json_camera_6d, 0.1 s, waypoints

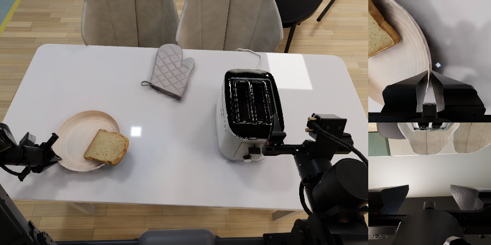R 237 -8 515, -3 -80 60, -100 -1 -6, 84. L -415 122 795, 30 22 93, -65 76 3, 6. Camera 791, 2 -50 -86
{"right": {"position": [0.237, -0.008, 0.515], "rotation": [-0.057, 0.598, 0.799, -0.998, -0.009, -0.064], "gripper": 0.084}, "left": {"position": [-0.415, 0.122, 0.795], "rotation": [0.698, 0.615, -0.367, -0.652, 0.757, 0.029], "gripper": 0.006}}

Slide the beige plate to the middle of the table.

{"right": {"position": [0.237, -0.008, 0.515], "rotation": [-0.057, 0.598, 0.799, -0.998, -0.009, -0.064], "gripper": 0.084}, "left": {"position": [-0.385, 0.114, 0.800], "rotation": [0.636, 0.666, -0.390, -0.705, 0.707, 0.059], "gripper": 0.000}}
